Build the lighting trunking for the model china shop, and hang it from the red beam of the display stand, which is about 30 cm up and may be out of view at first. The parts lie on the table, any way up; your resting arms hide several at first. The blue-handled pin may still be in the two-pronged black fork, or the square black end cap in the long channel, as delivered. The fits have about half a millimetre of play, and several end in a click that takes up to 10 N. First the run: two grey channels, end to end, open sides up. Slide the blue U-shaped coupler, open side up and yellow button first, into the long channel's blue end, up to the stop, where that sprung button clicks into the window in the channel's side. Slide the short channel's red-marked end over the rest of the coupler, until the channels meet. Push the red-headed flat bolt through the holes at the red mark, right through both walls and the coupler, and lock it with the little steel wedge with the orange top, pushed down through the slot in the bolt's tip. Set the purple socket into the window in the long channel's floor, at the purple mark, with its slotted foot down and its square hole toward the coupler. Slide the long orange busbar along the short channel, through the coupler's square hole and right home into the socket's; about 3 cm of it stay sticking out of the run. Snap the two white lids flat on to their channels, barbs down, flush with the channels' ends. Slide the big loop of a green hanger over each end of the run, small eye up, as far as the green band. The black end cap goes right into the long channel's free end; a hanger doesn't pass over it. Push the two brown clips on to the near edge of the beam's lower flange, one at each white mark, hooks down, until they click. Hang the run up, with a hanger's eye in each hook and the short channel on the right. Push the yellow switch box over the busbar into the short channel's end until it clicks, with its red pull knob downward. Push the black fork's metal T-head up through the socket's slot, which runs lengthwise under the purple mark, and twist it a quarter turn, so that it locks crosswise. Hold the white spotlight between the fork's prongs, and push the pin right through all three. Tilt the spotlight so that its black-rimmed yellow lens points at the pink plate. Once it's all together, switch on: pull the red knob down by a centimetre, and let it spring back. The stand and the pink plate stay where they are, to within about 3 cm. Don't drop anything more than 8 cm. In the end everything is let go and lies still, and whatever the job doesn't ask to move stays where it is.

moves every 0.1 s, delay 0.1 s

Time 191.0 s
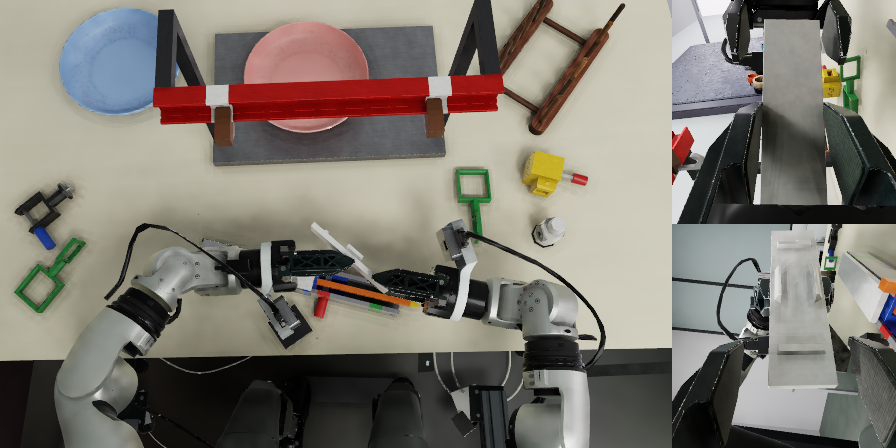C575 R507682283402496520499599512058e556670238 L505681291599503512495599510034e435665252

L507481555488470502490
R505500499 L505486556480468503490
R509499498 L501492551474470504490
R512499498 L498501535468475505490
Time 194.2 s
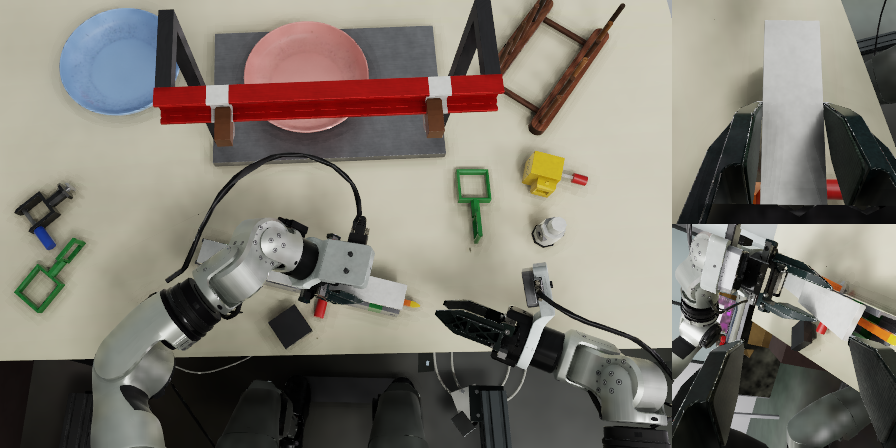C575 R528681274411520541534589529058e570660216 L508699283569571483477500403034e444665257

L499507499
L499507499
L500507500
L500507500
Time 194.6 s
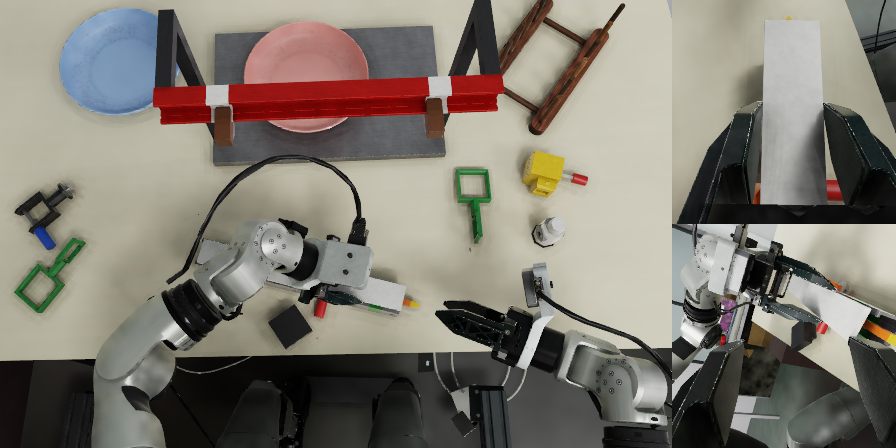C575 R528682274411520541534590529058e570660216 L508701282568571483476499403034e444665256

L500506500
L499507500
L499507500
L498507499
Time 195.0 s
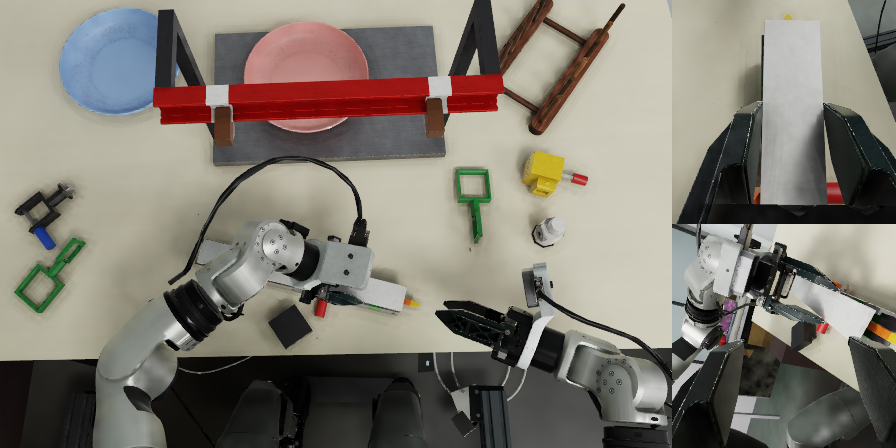C575 R528682274411520541534590529058e570660216 L508702283569570483476500403034e444666256

L498506499
L497508499498498502490
L496509498498498502490
L495511498497498503490
L494512498497497503490
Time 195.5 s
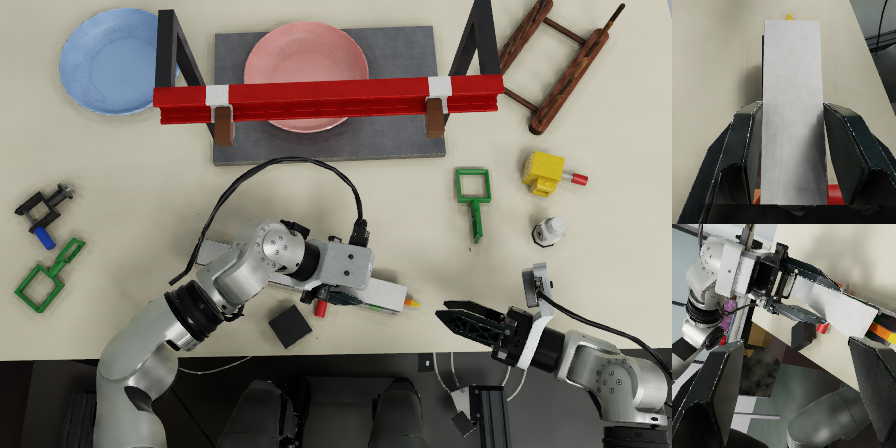C575 R528682274411520541534590529058e570660216 L508703282569571483476500403034e444666256

L493513498497497503490
L493512498497497503490
L492514497496497504490
L492516497496497504490
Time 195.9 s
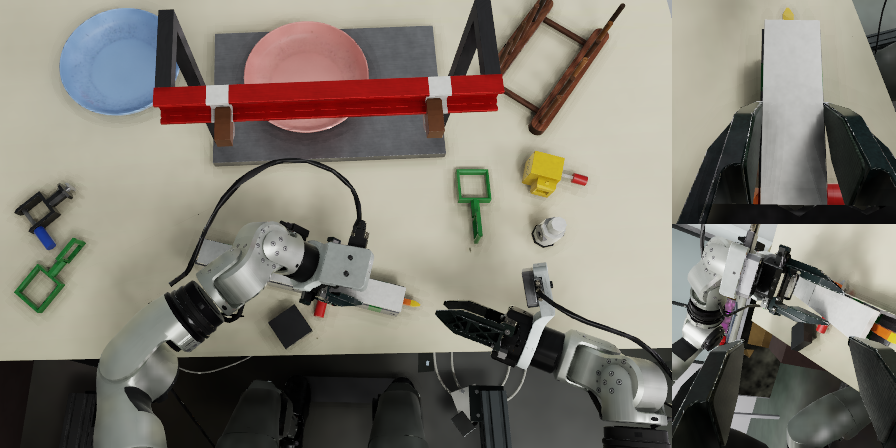C575 R528682274411520541534590529058e570660216 L508703282568571483476499403034e444666256

L491518496496497505490
L490519496495497505490
L490520496495496506490
L500500500500500500490
hold
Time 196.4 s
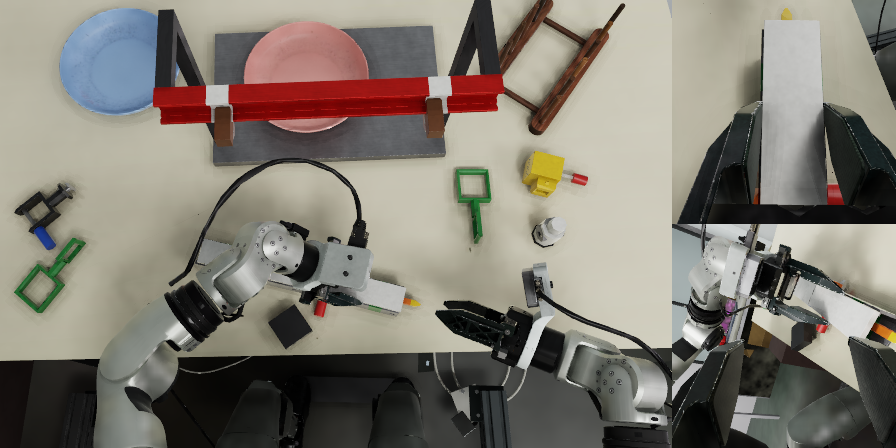C575 R528682274411520541534590529058e570660216 L508703282568571482475500403034e444666256

L499503499
L498504499
L498504499
L497503500
L497502501
L496502501
L495502501
L495502501
L496502501
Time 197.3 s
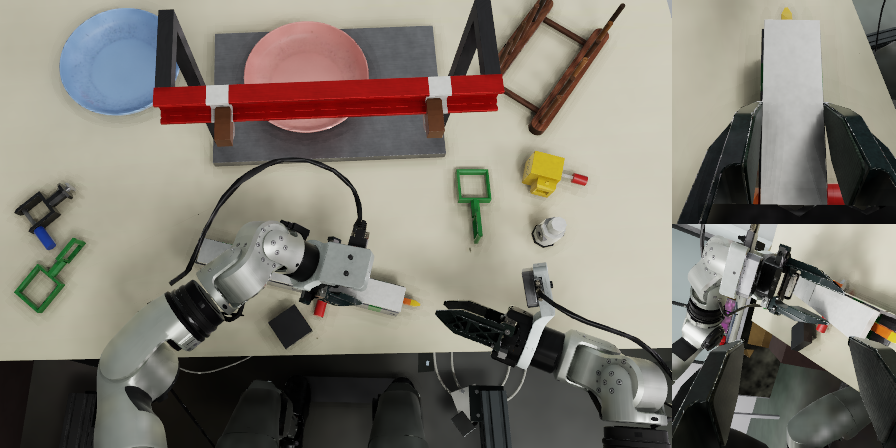C575 R528682274411520541534590529058e570660216 L508703283568571482475499403034e444666256

L497502501
L497502501
L497502501
L497502501
L498502501
L498502500
L498502500
L499502500
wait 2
R500501500500500500493 L499501499500500500521
R500500500500500500493 L499501499500500500521
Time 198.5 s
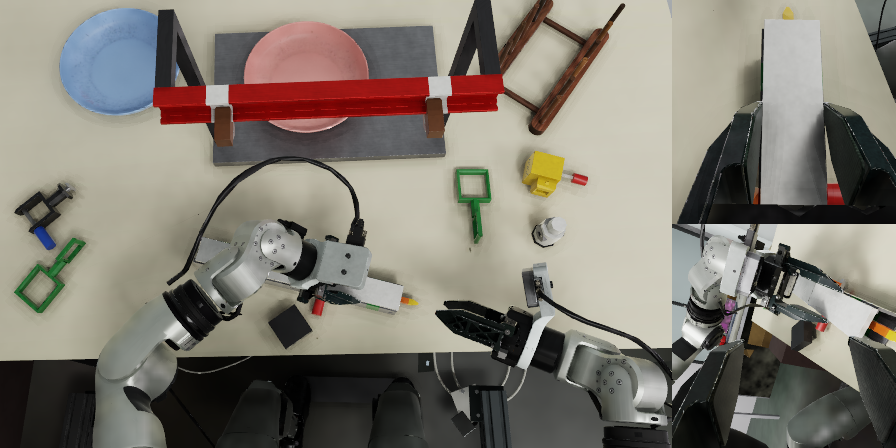C575 R528682274411520541534590529056e570660216 L507703283568571483476499403035e444666256

R500501500500500500495 L500501499500500500518
L505496499
L504496499
L503496500
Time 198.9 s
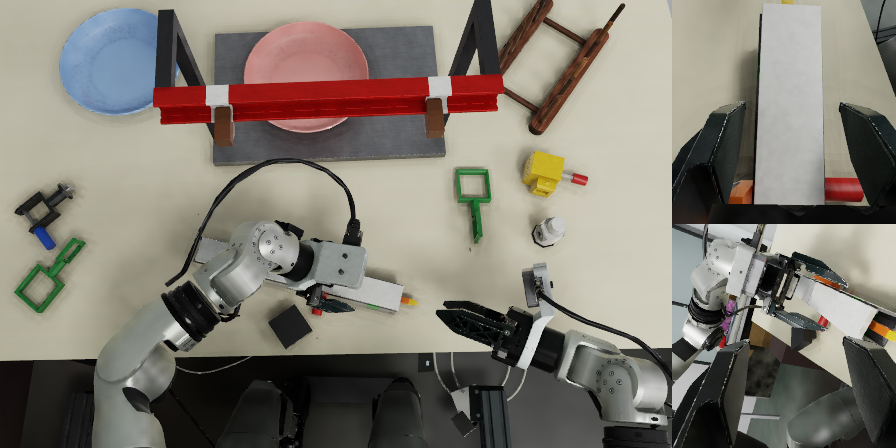C575 R528682274411520541534590529052e570660216 L506705283567572482478497403053e444666256

L503497500
R496494501504497496500 L498493501
R492489502507493492500 L494489502
R487481504513488487500 L491486502
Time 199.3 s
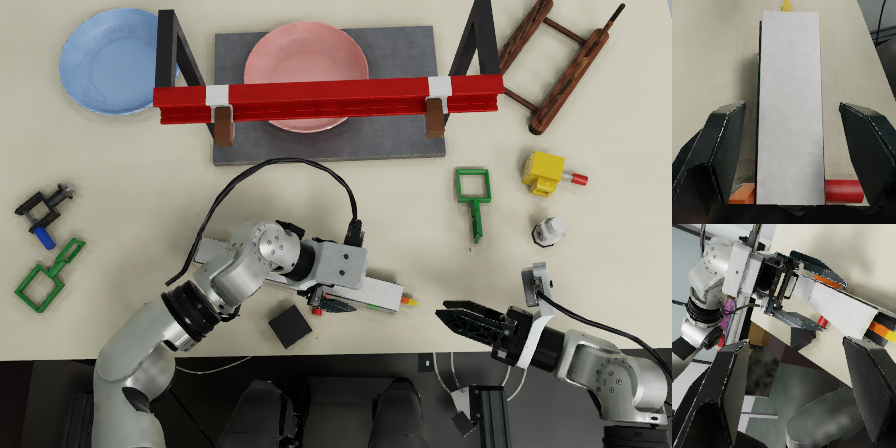C575 R527680274411522539536587533052e570659217 L505703283567572484477500403053e443665256

R485477505515486483500 L491486502
R481479505518483479500 L487485502
R480482505520480476500 L484484503
R479497505521479475500 L472481505
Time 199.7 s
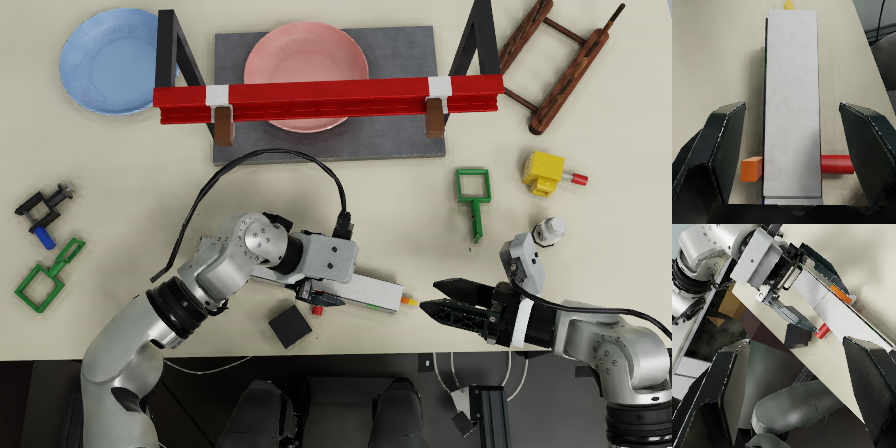C575 R521671277411535527545567559052e570655224 L501698285567572484477500403053e439663256

R480511505521479474500 L463479507
R480530506521480474500 L451483510
R480539507522479474500 L442488513
R482552508522480474500 L441499513
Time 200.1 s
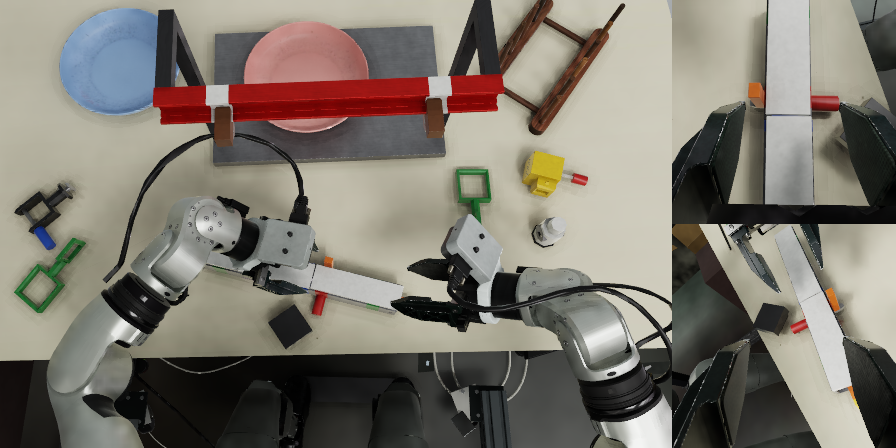C575 R513678279419556517542536584052e568653233 L485693289567572483477499403053e433659254

R483558509523480475500 L442509512
R485553508520483479500 L452513510
R488543508517486482500 L458514509
R493524506511492489500 L475510504
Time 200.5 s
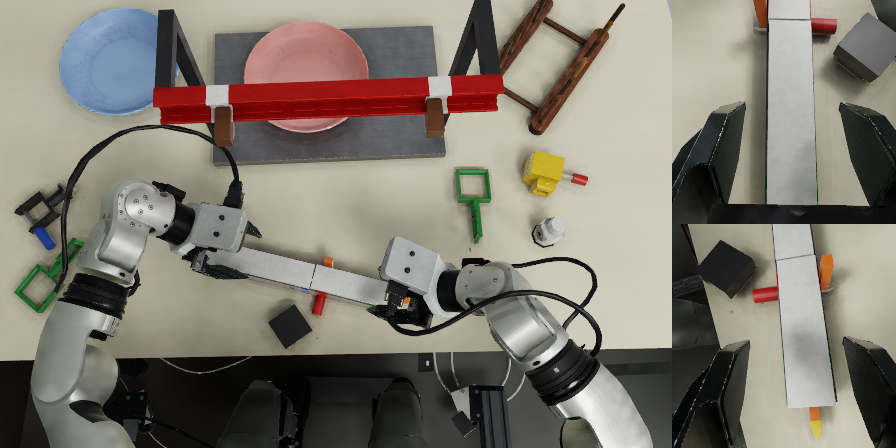C575 R508696281431571514527507596052e564658238 L468696292568571482476499403053e431658253

R498510504506496494500 L486504502e501495502
R500501504503499498500 L494500500e499494501
R499498504 L497501499
R499497504 L498502500
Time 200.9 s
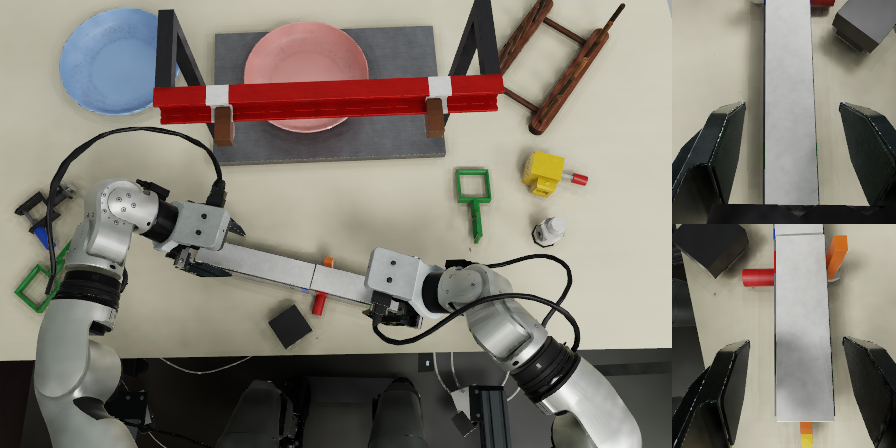C575 R508700281435574514525503597052e563659239 L465697293567572482475499403053e432658254

R499497504 L498500501
R499498503
R499498502
hold
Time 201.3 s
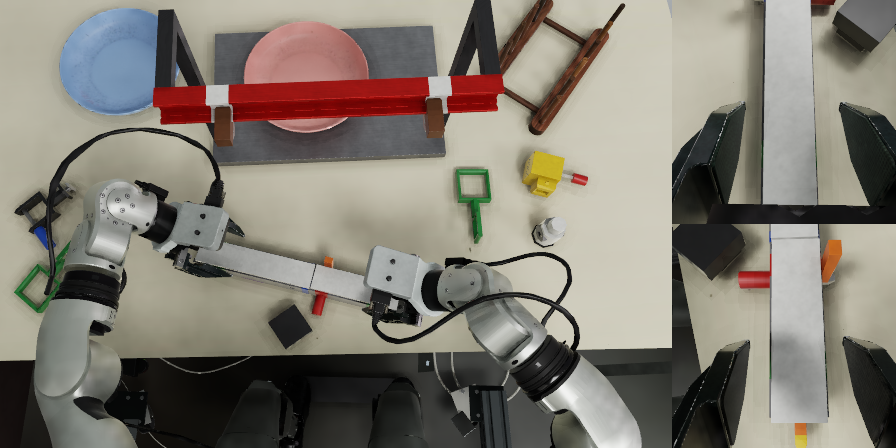C575 R507699282435574515524501597052e563659239 L465697293568571482476499403053e432658254

hold
hold
hold
R493509502501500500500 L505507499
R487519504502500499500 L511515498500499499500
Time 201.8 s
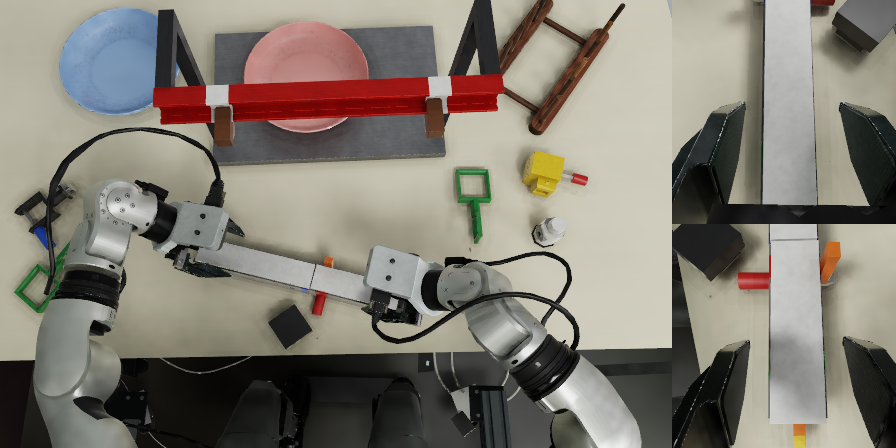C575 R507699282434574516524501597052e562660240 L465698293568571483477499403053e432658254

R485523504 L513518496
R489522504 L510518496
R492517503 L505512498
R493514502 L502508498
